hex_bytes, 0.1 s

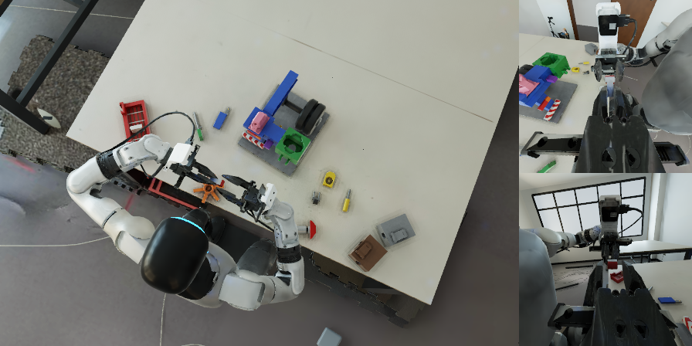R -90 1161 248, -87 -30 40, 38 13 92, 31. L -117 1162 258, 87 31 -40, -37 -13 -92, 10. Camera 1398, 0 97 23, 100 0 0

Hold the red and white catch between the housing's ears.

800800800800800800ADC800800800800800800FFF
